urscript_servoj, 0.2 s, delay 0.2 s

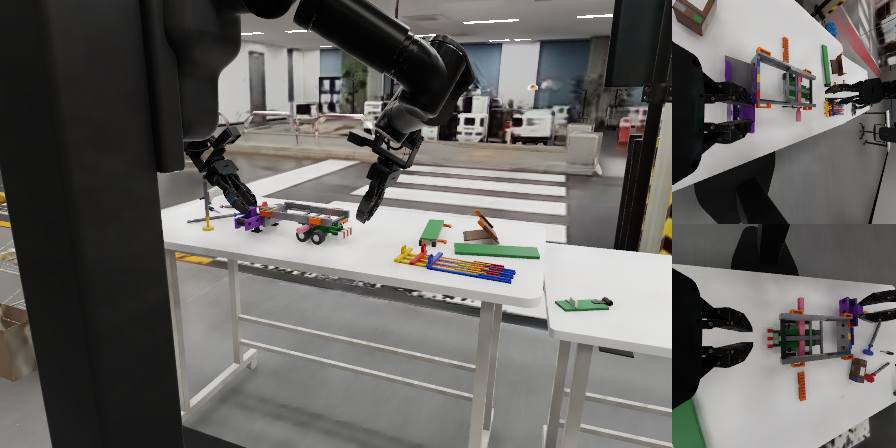R joints -39 -51 56 -94 -6 32 58, 447 -219 85, 5 41 -91, 99 -13 0, 20. L joints -43 50 -70 -83 20 1 -53, 410 120 85, -6 -70 -71, -99 10 -2, 26. Camera -728 -628 412, 89 37 -27, 39 -92 0
servoj([-0.6783, -0.8988, 0.9807, -1.6435, -0.0977, 0.5546, 1.0152]) # right
rq_move(206) # right
servoj([-0.7579, 0.8720, -1.2190, -1.4453, 0.3577, 0.0160, -0.9328]) # left
rq_move(190) # left

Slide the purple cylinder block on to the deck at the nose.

servoj([-0.7718, 0.8461, -1.2173, -1.4047, 0.3561, 0.0079, -0.9492]) # left
rq_move(255) # left
